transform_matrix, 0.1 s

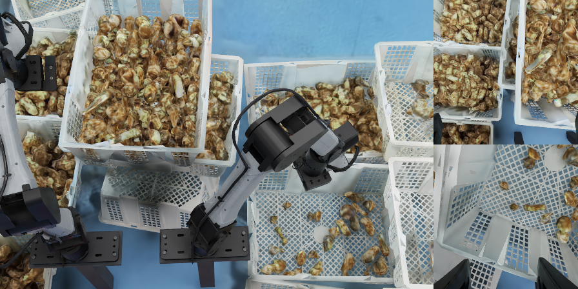R 198 -422 301, 9 4 -100, -94 -32 -10, 51. L 276 197 702, 49 1 -87, 1 -100 -1, 98. Camera -352 -164 1627, 44 -2 -90, -4 -100 0
right matrix: 0.323 -0.943 0.087 0.198 -0.946 -0.320 0.044 -0.422 -0.013 -0.096 -0.995 0.301; gripper: 0.051
left matrix: 0.872 0.008 0.489 0.276 0.002 -1.000 0.013 0.197 0.489 -0.011 -0.872 0.702; gripper: 0.098

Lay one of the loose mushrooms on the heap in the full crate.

right matrix: 0.188 -0.981 0.056 0.194 -0.982 -0.188 0.016 -0.450 -0.005 -0.058 -0.998 0.267; gripper: 0.050
